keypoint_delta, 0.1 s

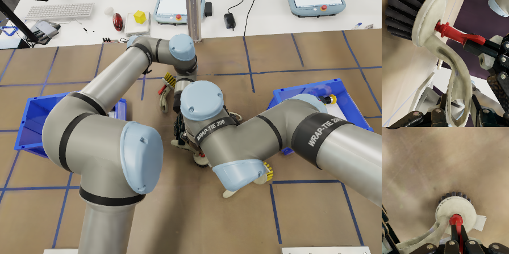R 3 585 177, 0 100 0, 88 0 -48, 5. L -67 574 202, -8 9 -99, 40 -91 -11, 30. Camera 687, -5 91 41, 100 6 0

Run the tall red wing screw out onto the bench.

R500498499502500487498500514 L500500500488527503512473497
